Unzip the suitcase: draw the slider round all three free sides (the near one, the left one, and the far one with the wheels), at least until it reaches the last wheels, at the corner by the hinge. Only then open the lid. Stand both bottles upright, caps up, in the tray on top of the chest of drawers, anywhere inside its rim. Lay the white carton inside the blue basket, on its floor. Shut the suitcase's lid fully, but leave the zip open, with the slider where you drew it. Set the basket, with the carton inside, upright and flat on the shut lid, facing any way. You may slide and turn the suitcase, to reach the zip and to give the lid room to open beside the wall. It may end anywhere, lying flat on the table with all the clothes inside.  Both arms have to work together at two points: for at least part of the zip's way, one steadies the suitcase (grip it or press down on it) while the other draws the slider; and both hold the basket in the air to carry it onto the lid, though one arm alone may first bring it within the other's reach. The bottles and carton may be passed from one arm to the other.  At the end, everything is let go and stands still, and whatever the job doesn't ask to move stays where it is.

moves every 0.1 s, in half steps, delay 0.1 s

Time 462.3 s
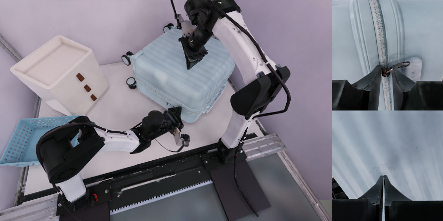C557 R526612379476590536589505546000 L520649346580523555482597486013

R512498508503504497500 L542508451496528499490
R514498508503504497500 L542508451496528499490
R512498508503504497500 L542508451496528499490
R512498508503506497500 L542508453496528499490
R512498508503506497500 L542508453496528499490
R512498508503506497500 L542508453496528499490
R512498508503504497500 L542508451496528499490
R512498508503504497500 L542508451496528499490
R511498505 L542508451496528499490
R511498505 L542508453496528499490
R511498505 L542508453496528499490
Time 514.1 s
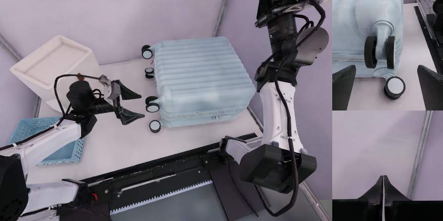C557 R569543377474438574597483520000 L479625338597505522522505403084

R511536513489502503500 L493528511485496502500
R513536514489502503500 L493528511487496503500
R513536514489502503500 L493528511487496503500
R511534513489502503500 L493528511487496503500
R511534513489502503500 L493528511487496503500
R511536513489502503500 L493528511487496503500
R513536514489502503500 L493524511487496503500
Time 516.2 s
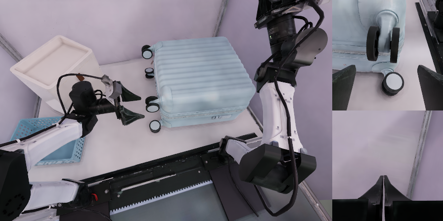C557 R570544377474438575597484520000 L478628339597508524524499403084

R508526510491500502500 L517500507508502502500
R508526510491500502500 L536500512515502504500
R508526510491500502500 L552502516517502505500
R506522510493500502500 L566498518518504503500
R502516507493500502500 L568486525518502501500
R499508504 L566474530521500499500
R499506502 L548470528521498498500
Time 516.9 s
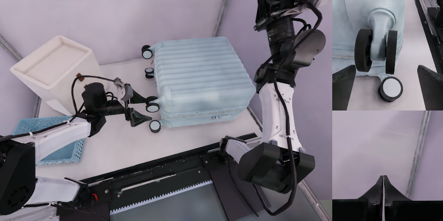C557 R571547378475440576597485520000 L486633339597511522522499403084

R499504502 L531468523519498497500
L516470517518498496500
L513470514516500496500
L511472511516502496460
L512472509514502495460
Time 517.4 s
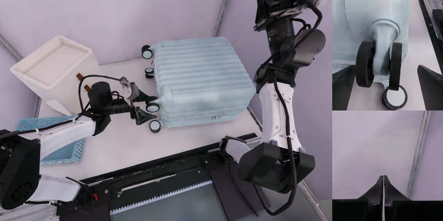C557 R571547379475441577597485520000 L490633341596511524524502403079

L512472509514502495460
L514474502514506495460
L514474502511506497460
L514472502513506497460
L515450506519506493490
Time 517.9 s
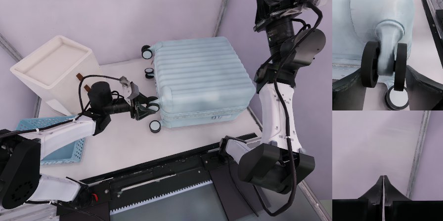C557 R571548379475442578597486520000 L490633342596511526526503403048

L514426510526506488490
R501496498 L515402514533506486490
L514380518538506481490
R501496498 L511350528539506478490
R502496499 L511352528541504478490
L513352528544504477490
L510332538549500474490
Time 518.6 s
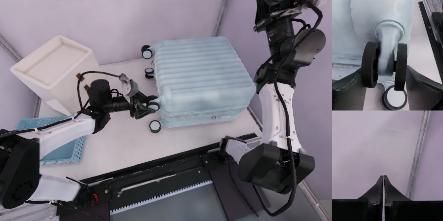C557 R571548379475442578597486520000 L490631343596511524524498403047

L511338536550500476490
L511340536552500477490
L510352534554498477490
L506330547552494475490
L506332547552494475490
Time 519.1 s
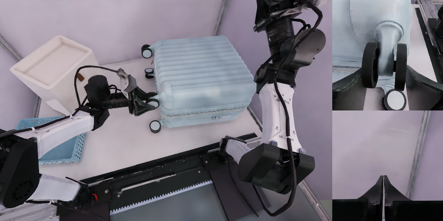C557 R571548379475442578597486520000 L490627343597509522523495403046

L506334545552494475490
L505350541554492477490
L500332554550488474490
L500332554552488475490
L500336554554486475490
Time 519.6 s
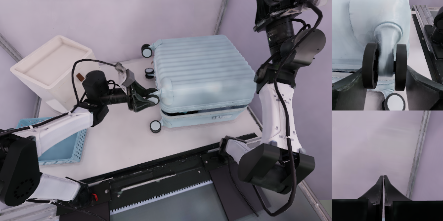C557 R571548379475442578597486520000 L490621345598505520520493402045

L500354548556484478490
L494336561553482473490
L494338561553480473490
L494340559554480475490
L494358552554478477490
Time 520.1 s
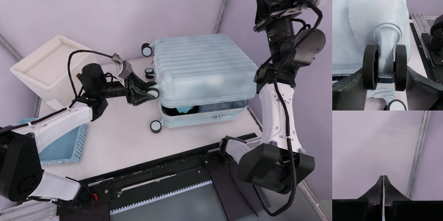C557 R571548379475442578597486520000 L490615347598501518518492402044

L490336568553476473490
L490336568553476473490
L490340566552476475490
L490364553551474479490
L486350569547472473490
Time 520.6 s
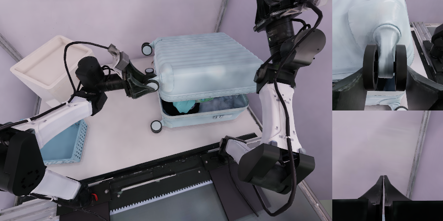C557 R571548379475442578597486520000 L490608351598497518517494402044

L486350569547472473490
L486352567548472476490
L481342578545470471490
L483356570543468472490
L484360566542468474490
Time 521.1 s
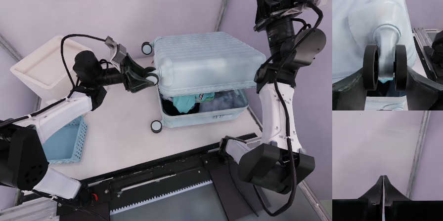C557 R571548379475442577597486520000 L490602355598493517516495402044

L480352580539466469490
L480362573537466471490
L481364571539466471490
L477358583536464468490
L480368575533464470490
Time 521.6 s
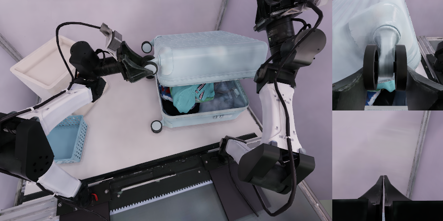C557 R571548379475442577597485520000 L489595359598489516516496401044

L479372571535464472490
L475368584530464467490
L477376577529464469490
L478378573531464469490
L475374584526462466490
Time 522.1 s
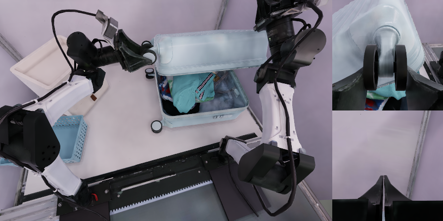C557 R571548379475442577597486520000 L488587366597484516516497401044

L471360608524464459490
L472362604523462461490
L469362614520462456490
L469382597513464458490
L469384599513464458490
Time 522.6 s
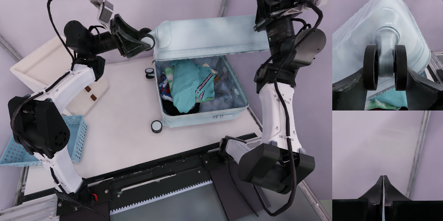C557 R571548379475442577597486520000 L487578376596478515516500401044

L473398586511464459490
L473406576509464459490
L474410572509464461490
L475412570509464461490
L475414570509462461490
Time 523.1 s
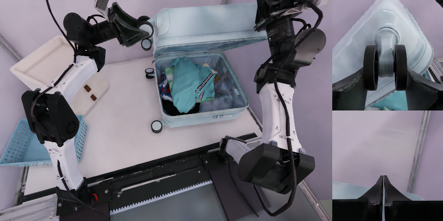C557 R571548379475442577597486520000 L486573383596474515515500401044

L475416568509462461490
L473416567507462460490
L474418565507462460490
L475420562507462460490
L476424558506462462490
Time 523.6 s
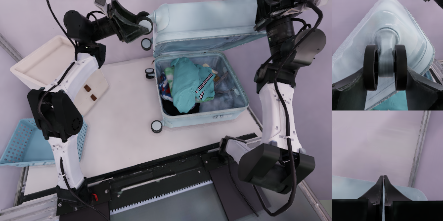C557 R571548379475442577597486520000 L485571385595473514515500401044

L477426556506462462490
L477426554506462462490
L477426556506462462490
L477426556506462462490
L477426556506462462490
L477426554506462462490
R504542476494502500500 L477426554506462462490
R511584453487504501500 L477426554506462462490
R514624431482508504500 L477426554506462462490
R510646424478504504500 L477426554506462462490
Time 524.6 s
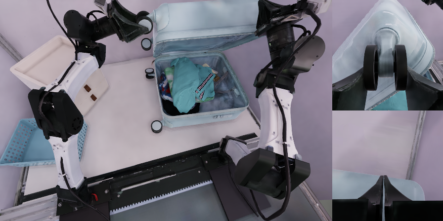C557 R573552374479442579598486516000 L485571386595472514515500401044

R500656461471496507500 L477426554506462462490
R500668500464490511500 L477426554506462462490
R493666562455480515500 L477426554506462462490
R492660599452474516500 L477426554506462462490
R480608625459472514500 L478428552506462462490
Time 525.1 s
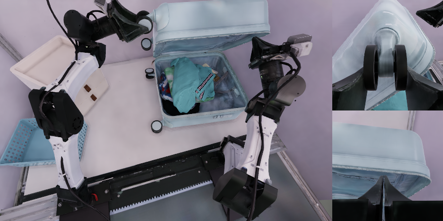C557 R575575368483452586599491514000 L485571386595472514515500401044

R470572641466474510500 L478428552506462462490
R470520604483482502500 L478428552506462462490
R478460556504494495500 L478428552506462462490
R488432520515502492500 L481446538503472472490
R488434513514502493500 L487466525503480482490
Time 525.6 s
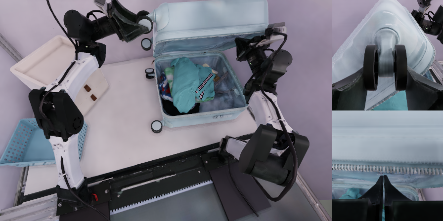C557 R573586391476468592596503527000 L485571386595472514515500401044

R488464513507500496500 L491484512500490492490
R489476509507500498500 L497504497499498502490
R489476501507500496500 L495504496499500502540
R490474499509500496500 L495504496499500502540
R490474499509498496500 L495502496499500502540
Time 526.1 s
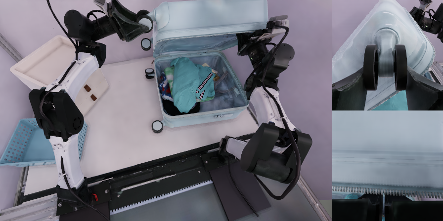C557 R573583393476467591597502526000 L485571386595471515516499401062

R490474499509498496500 L497500497501500502506
R490474499509498496500 L497502495
R490474499509498496500 L499500496
R490474499509498496500 L499500496
R490474499509498496500 L500500494
R488450522508500494500 L475508487501496498500
R485424546508500494500 L449514480500492494500
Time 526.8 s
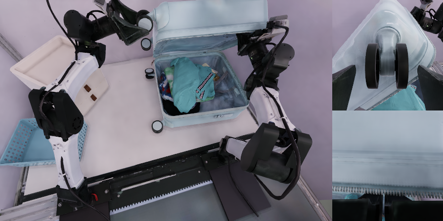C557 R573583393476467592597502526000 L485571387595471516516499401084

R482410574502500492500 L427516470500488492500
R481410584500502492500 L414492458508486488500
R480420588496504493500 L412486441499478496495
R482428590496504493500 L416496427484474504495
R481436594494504492500 L419520418470466511490
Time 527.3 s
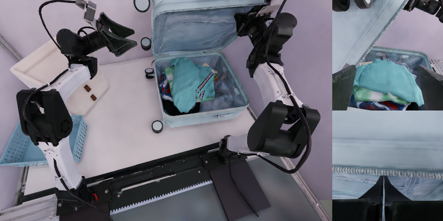C557 R571573409474474593596502527000 L471583385592473528525488404082

R482444597492502492500 L416538421465460515493
R481456599492504492500 L413566431460452518489
R483464601489504493500 L410594442453446520493
R482474603489504493500 L408616444450442524490
R482482603488504492500 L403628438450440526494
